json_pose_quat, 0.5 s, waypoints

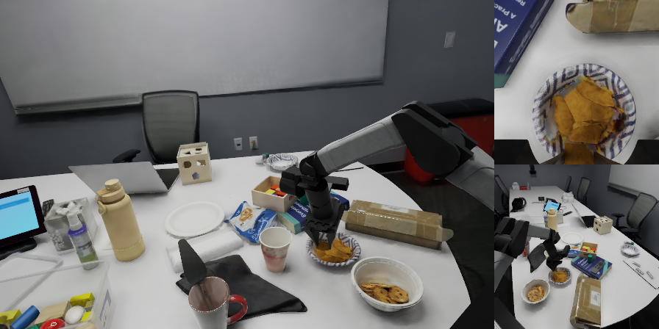R 464 101 72, 10 -35 -93, -92 -39 5, 34. Camera 17 596 620, 77 -48 -41, -56 -82 -10
{"arm": {"position": [0.464, 0.101, 0.072], "rotation": [0.123, 0.823, -0.537, 0.139], "gripper": 0.034}}

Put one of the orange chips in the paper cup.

{"arm": {"position": [0.514, 0.140, 0.146], "rotation": [0.133, 0.847, -0.389, 0.338], "gripper": 0.031}}
